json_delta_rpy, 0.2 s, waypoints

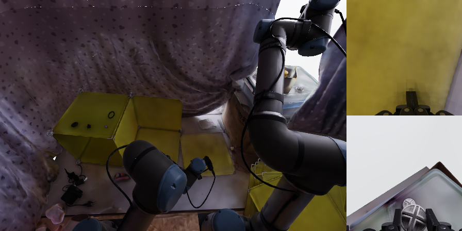R 654 -679 711, 52 -39 -76, -59 -81 2, 35. L 349 -232 18, 28 -12 -95, -93 -29 -23, 0. Camera -75 -62 1094, 65 -3 -76, -6 -100 -1

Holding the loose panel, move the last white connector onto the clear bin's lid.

{"right": {"position": {"x": 38.9, "y": -80.3, "z": -108.1}, "rotation": {"roll": 4.0, "pitch": 6.5, "yaw": -0.7}, "grip": 0.28}, "left": {"position": {"x": -1.6, "y": 1.0, "z": -1.9}, "rotation": {"roll": 0.2, "pitch": 0.3, "yaw": 0.0}}}
